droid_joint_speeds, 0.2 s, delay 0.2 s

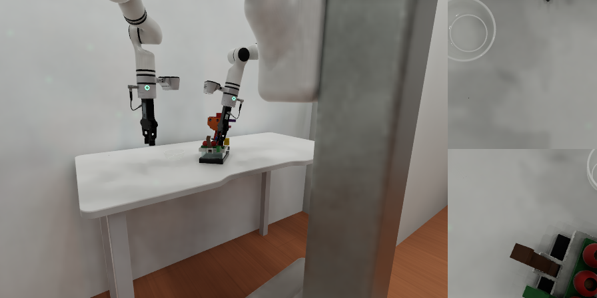R joints 75 110 -146 -69 66 62 12, 294 59 84, 7 21 -98, 92 -38 -2, 25. L joints -44 -65 -38 -81 -83 66 233, 316 327 114, -1 2 -100, -100 -5 1, 30. Camera -428 576 273, 78 -58 -24, -60 -80 0

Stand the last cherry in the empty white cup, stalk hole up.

[0.00, -0.01, 0.00, -0.01, 0.00, 0.00, 0.00, 0.60, 0.00, 0.00, 0.00, 0.00, 0.00, 0.00, 0.00, 0.52]
